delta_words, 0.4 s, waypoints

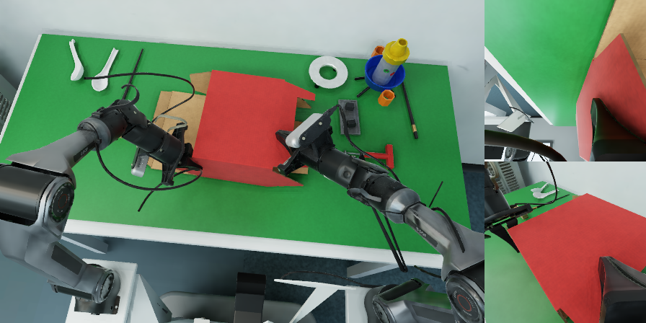R 91 702 344, -63 45 63, 72 2 69, 0. L -103 784 309, 58 81 -9, 16 0 99, 3. Camera 861, 0 93 38, 100 0 0

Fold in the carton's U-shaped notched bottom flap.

R right 16 up 1 away 15 tipnear 1 ccw 3 tipright 1 L left 4 down 4 near 6 tipnear 1 ccw 1 close 3
